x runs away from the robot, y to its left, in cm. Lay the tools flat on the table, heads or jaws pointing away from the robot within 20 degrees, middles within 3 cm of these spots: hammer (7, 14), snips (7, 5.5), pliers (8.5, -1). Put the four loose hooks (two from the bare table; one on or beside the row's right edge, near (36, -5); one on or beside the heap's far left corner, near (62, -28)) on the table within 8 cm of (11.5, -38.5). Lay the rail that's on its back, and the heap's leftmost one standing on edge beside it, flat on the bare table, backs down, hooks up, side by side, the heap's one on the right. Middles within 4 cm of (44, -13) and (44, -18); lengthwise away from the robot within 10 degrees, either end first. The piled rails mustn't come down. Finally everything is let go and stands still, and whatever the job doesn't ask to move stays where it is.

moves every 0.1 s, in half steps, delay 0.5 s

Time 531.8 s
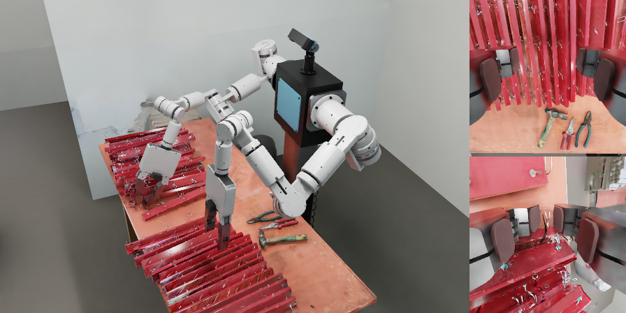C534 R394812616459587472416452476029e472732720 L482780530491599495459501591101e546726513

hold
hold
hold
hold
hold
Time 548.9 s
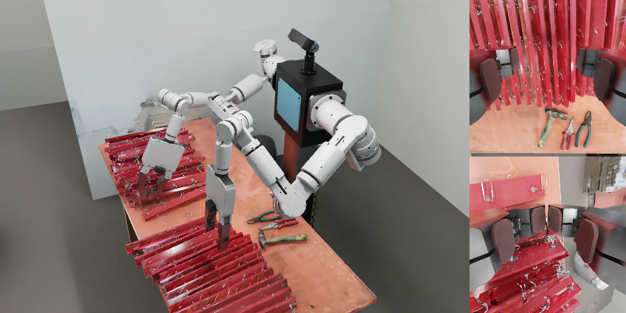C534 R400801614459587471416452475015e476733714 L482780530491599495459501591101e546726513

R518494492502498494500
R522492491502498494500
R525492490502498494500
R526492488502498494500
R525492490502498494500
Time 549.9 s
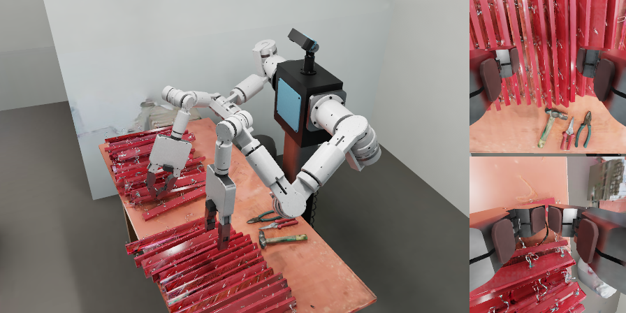C534 R412797609465588468414456473015e478733711 L482780530491599495459501591101e546726513

R527500497
R529500498501498496500
R528500499
R528500499499498496500
R522500497
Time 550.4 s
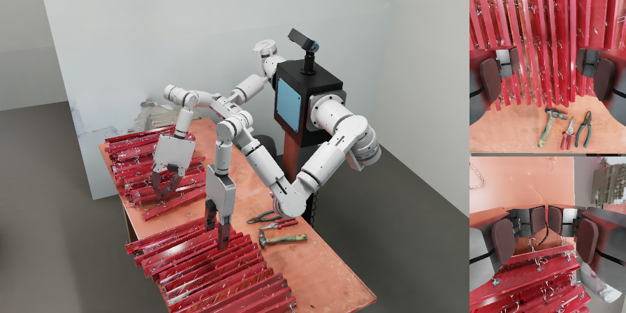C534 R418796607468589468413459472015e479733709 L482780530491599495459501591101e546726513

R521502501501498498500
R526502505501498496500e486496516
R528502506e479494522
R523500508499498497500
R524502509
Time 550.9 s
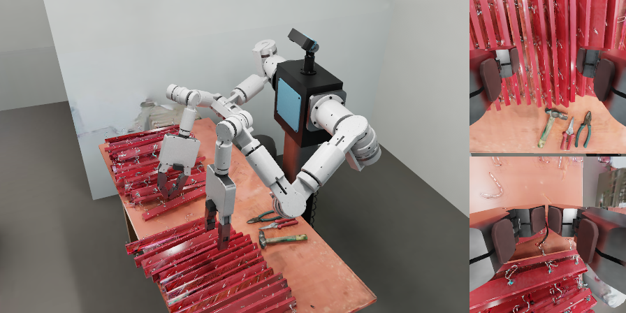C534 R425795606472590467412462471015e479733710 L482780530491599495459501591101e546726513

R525504507499498497500
R528504506499498496500e482492519
R521502506e478484520
R510502512
R522502510501498498500
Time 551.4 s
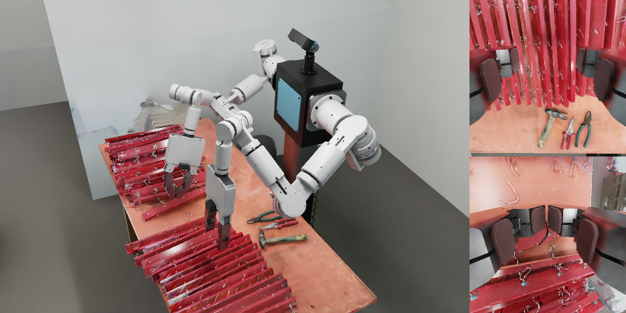C534 R433795607475591466412464469015e477733712 L482780530491599495459501591101e546726513

R527502508
R526504509499498496500
R526504509e495506515
R526504511499498496500e495506513
R523502513
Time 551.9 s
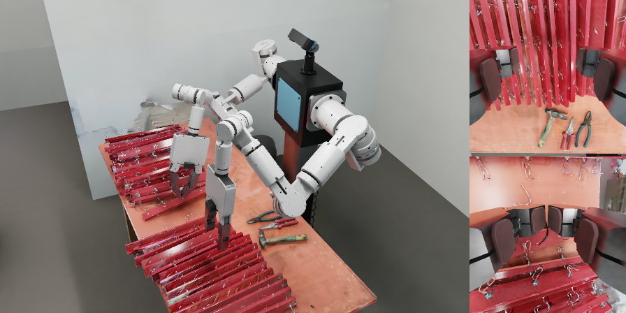C534 R440796608478591466411466468015e475734716 L482780530491599495459501591101e546726513

R521502507
R521502507499498497500
R524504509
R526504511499498496500
R528504512
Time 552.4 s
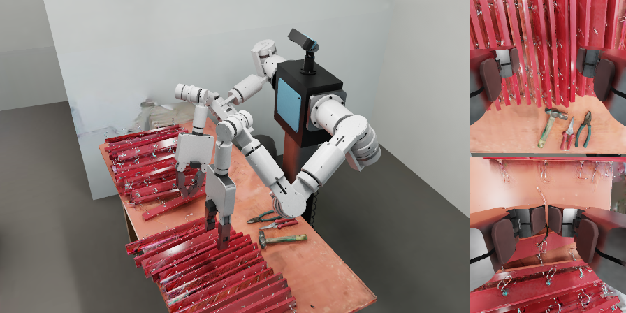C534 R447797611482592465411469466015e475736718 L482780530491599495459501591101e546726513

R526502511499498496500
R526502509
R524502509499498496500
R523504508
R520502509
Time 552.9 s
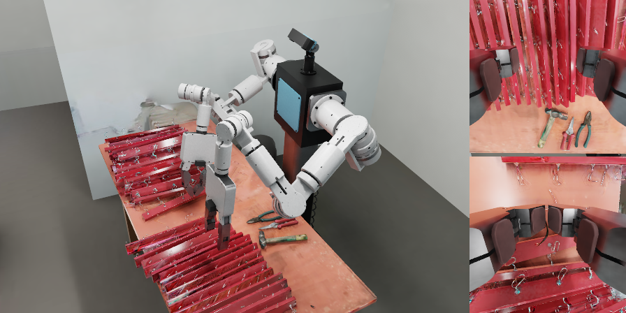C534 R453798613485592464411471465015e475739720 L482780530491599495459501591101e546726513

R524502511499498497500
R525504513499498496500
R525504513499498496500
R526502511499498496500
R525504513499498496500
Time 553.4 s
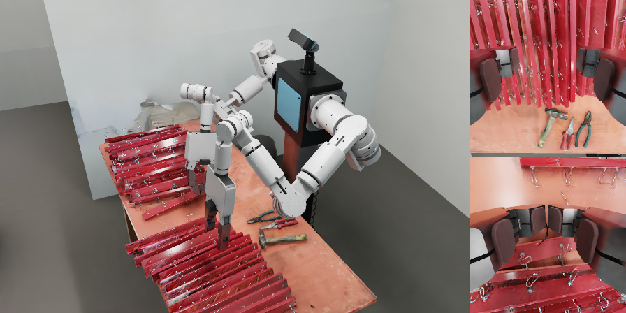C534 R459798616488592464411474463015e476742721 L482780530491599495459501591101e546726513

R525504513498498495500
R519502511
R519502511499498497500
R523502513e495506515
R525504513499498496500e496506518
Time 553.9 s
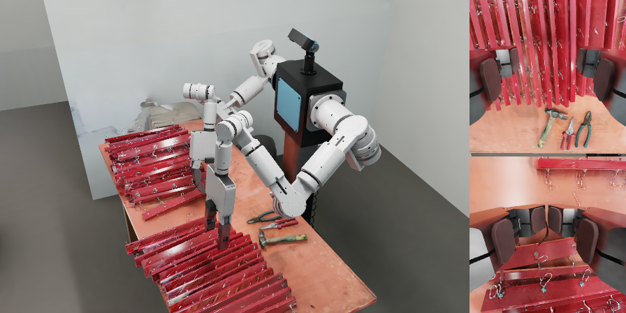C534 R466799619492593463411477462015e477745723 L482780530491599495459501591101e546726513

R522504514499498496500
R522504514499498496500
R524504515498498495500
R524502515498498495500
R519502511
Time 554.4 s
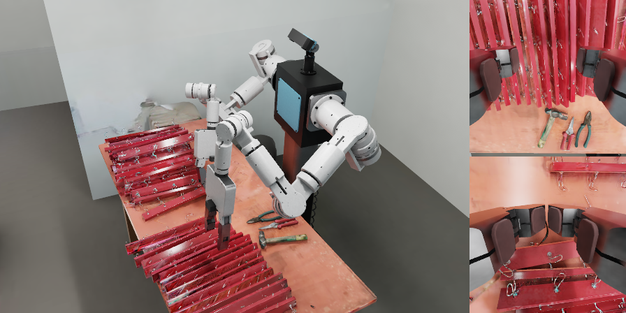C534 R472799623496592462410480460015e477749726 L482780530491599495459501591101e546726513

R519504511499498497500
R522504514499498496500
R524504517499498496500
R524502515499498497500
R524502515498498495500
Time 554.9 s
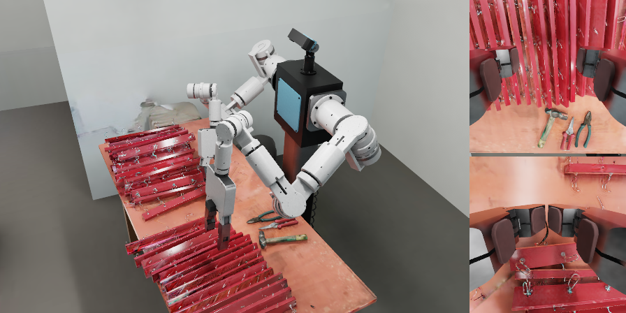C534 R478800626500592461411483459015e478752730 L482780530491599495459501591101e546726513

R522504514498498495500e497508520
R522504516499498496500e495506519
R518504515
R518504515499498497500
R519504518498496495500
